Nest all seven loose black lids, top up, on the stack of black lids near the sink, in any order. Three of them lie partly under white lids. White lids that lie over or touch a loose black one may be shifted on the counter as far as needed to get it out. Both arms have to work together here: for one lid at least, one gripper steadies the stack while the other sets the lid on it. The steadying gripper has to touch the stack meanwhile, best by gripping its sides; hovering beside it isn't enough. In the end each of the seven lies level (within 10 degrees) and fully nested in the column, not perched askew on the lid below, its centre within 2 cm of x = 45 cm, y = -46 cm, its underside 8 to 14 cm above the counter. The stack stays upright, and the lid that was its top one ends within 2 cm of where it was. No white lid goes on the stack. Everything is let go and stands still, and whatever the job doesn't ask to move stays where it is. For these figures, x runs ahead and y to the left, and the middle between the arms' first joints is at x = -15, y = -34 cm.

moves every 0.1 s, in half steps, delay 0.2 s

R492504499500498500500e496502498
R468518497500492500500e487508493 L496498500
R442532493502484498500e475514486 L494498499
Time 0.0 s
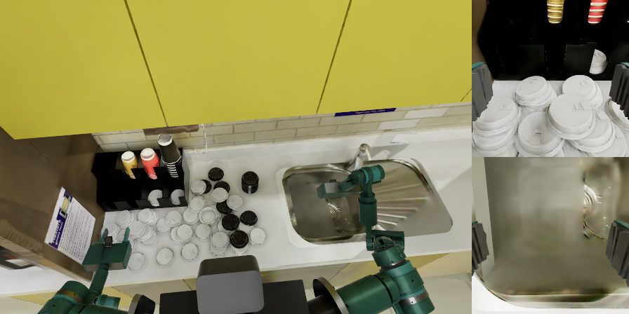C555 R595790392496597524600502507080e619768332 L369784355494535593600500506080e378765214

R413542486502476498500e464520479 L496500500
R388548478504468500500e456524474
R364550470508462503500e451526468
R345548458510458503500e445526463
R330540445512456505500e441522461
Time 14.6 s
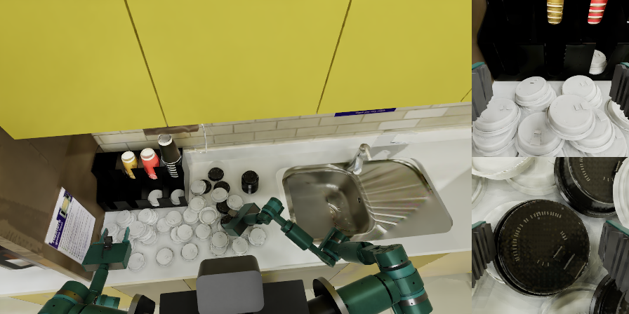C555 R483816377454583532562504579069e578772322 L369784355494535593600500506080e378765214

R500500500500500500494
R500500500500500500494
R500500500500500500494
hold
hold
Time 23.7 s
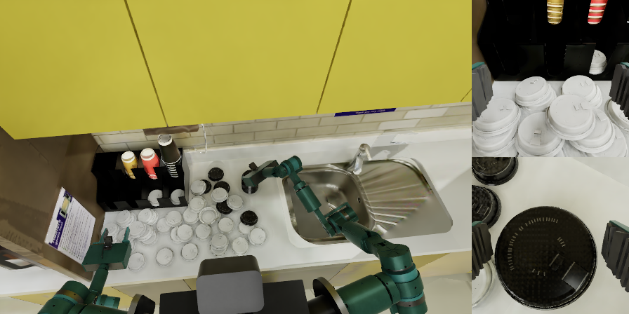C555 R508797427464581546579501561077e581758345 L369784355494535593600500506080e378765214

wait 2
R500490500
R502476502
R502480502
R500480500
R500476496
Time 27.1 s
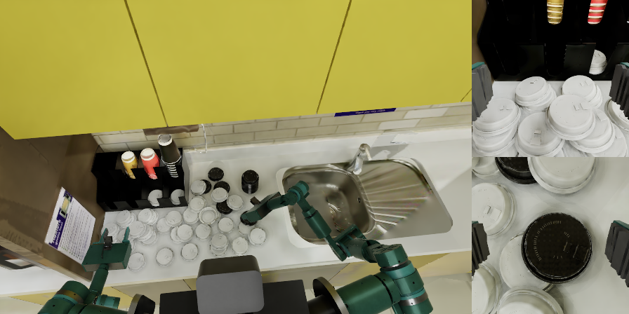C555 R506807382453586521571523567079e591772327 L369784355494535593600500506080e378765214

R498526504
R500526502
R500516502
R498514500
R498518496500498498500
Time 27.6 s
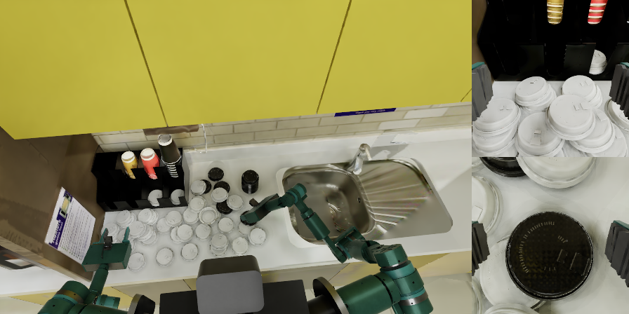C555 R505814384453586521571523567079e590773326 L369784355494535593600500506080e378765214

R500516496
R498512498
R498508498
R500506498
R500504500500500500495
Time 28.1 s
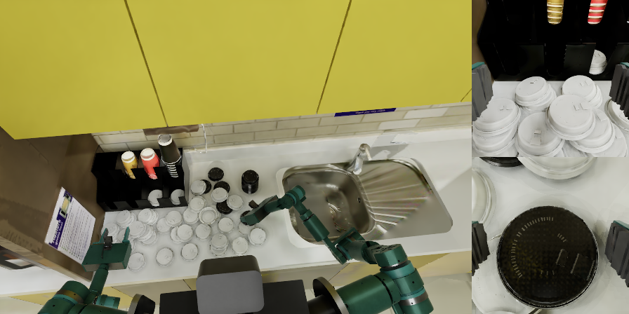C555 R505817383454586520571522567079e590773325 L369784355494535593600500506080e378765214

R500502500500500500495
R500500500500500500494
R500500500500500500494
R500500500500500500494
R500500500500500500494
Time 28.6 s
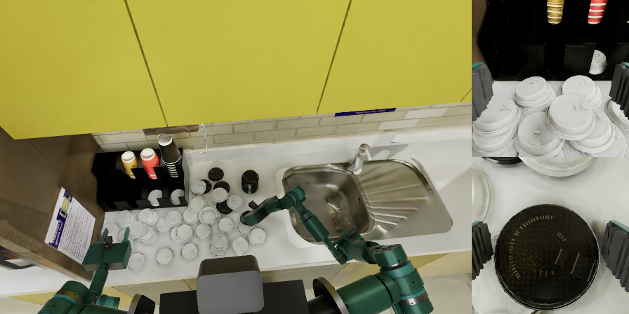C555 R505818383454586520571522567074e590774324 L369784355494535593600500506080e378765214

R500500500500500500495
R500500500498500500495
R502488502500500500507
R502476504
R502474504
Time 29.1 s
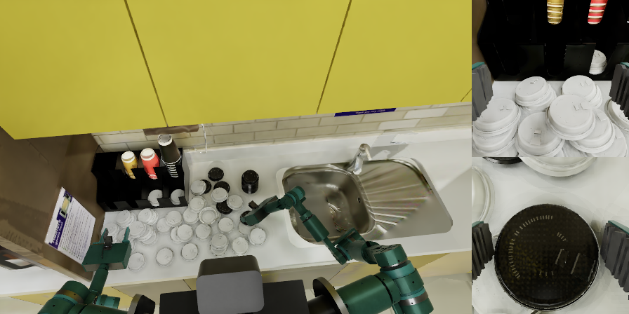C555 R505818383454586520570522568073e590774325 L369784355494535593600500506080e378765214

R502482502
R500482500
R500476498
R500472500
R500472500
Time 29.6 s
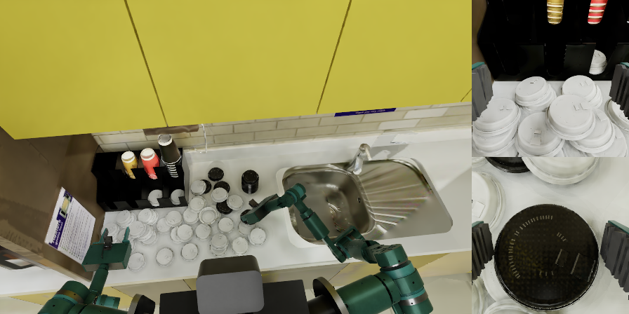C555 R505812383454587520570522568073e590773326 L369784355494535593600500506080e378765214

R498472500
R498472498
R500472498
R500478500
R500490500
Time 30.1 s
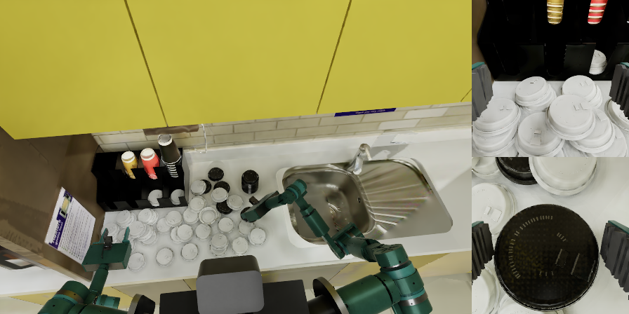C555 R505805382454587520570522568073e589771329 L369784355494535593600500506080e378765214

hold
hold
hold
R505478553508504497500e492482525
R522422665529514491500e477442578
R537364736541520488500e470408610
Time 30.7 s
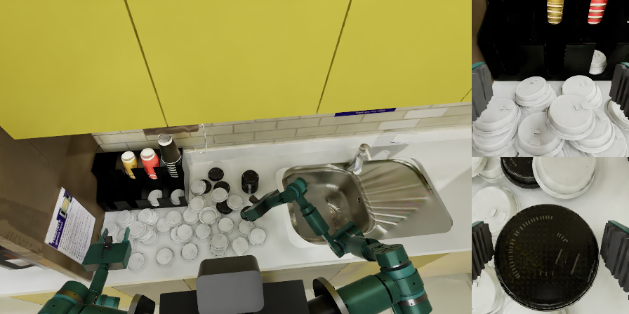C555 R505802384455587521571521568073e588769332 L369784355494535593600500506080e378765214

R535368692535518491500e476416590
R517442576514508497500e491464535
R503490512
hold
hold
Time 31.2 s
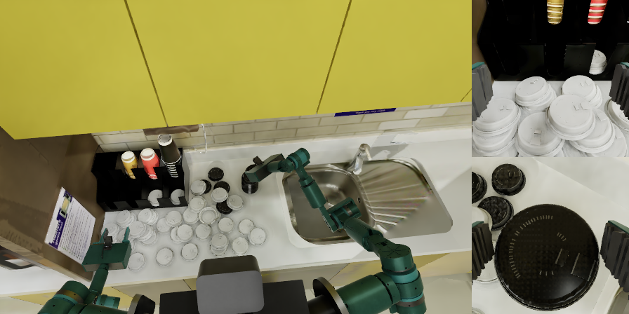C555 R512779423464581546579500561073e583755349 L369784355494535593600500506080e378765214

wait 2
R498512502
R495522506
R493526507
R493526507502500498500
R496518504
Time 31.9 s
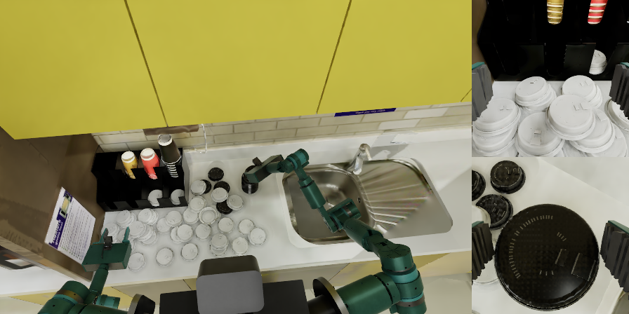C555 R511782423464581546579501561073e583755348 L369784355494535593600500506080e378765214

R496518504
R493524505
R493526505
R493526505
R495520506
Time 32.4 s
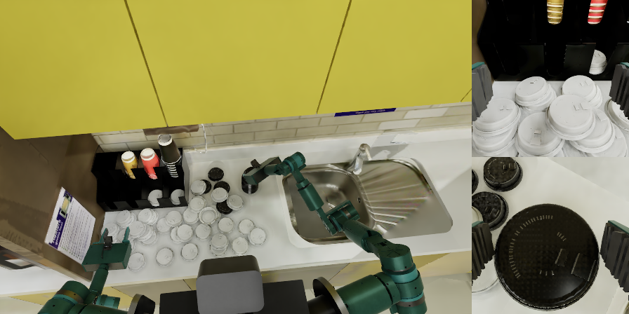C555 R509788425465581547579500561073e582757347 L369784355494535593600500506080e378765214

R493514507
R489510511
R493512507
R498516502
R500518500
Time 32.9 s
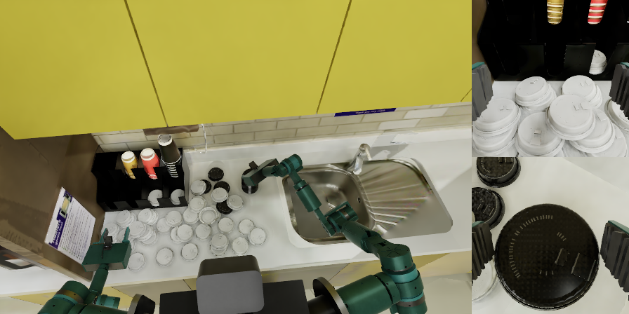C555 R508794426465581546579500561072e581757346 L369784355494535593600500506080e378765214

R500516500
R500512498
R500506500
R500502500500500500514
R500500500500500500508
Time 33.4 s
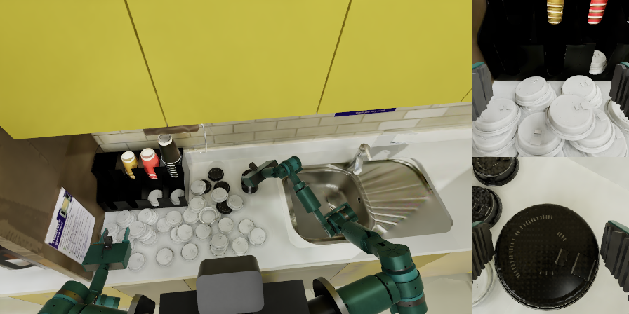C555 R508796427465581546579500561072e581758345 L369784355494535593600500506080e378765214

hold
hold
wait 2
R502488500
R502476502
R502482502
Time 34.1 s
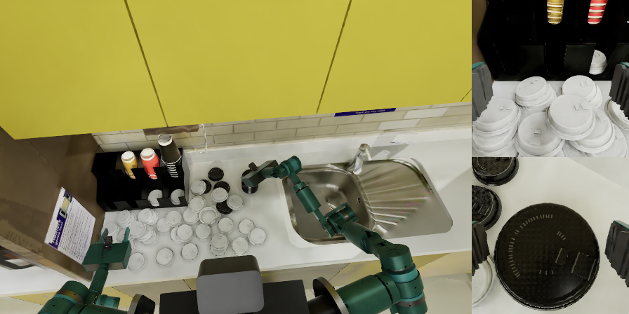C555 R508797427465581546579500561079e581758345 L369784355494535593600500506080e378765214

R502482500
R500476500
R500470502
R500474502
R500486500
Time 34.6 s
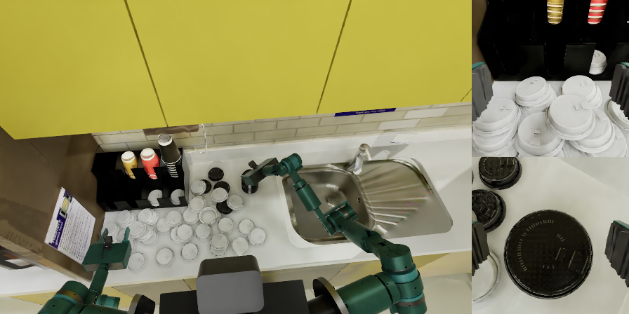C555 R508791426465582546579499562079e580756346 L369784355494535593600500506080e378765214

hold
hold
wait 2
R477506468495498510500e500518482
R429512393485496533500e499554442
R406506341475494550500e500574410
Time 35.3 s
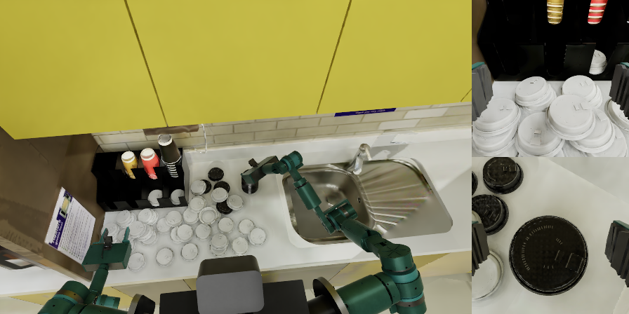C555 R507788426463581546579501561079e580757346 L369784355494535593600500506080e378765214

R431496369478496540500e499558422
R475500446491498515500e499522466
R495502488
hold
hold
